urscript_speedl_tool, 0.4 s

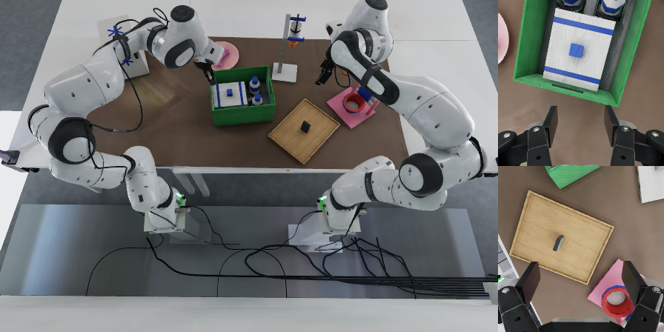R 289 868 715, -20 98 6, 34 1 94, 85. L -147 910 735, 11 98 13, 35 8 -93, 53. Camera 1193, 1 93 36, 100 -1 0

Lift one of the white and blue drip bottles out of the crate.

speedl(in_tool([0.056, 0.044, -0.126, 0.08, 0.18, -0.33]), a=5) # right
rq_move(7) # right
speedl(in_tool([0.047, 0.014, 0.021, -0.05, -0.01, 0.47]), a=5) # left
rq_move(104) # left
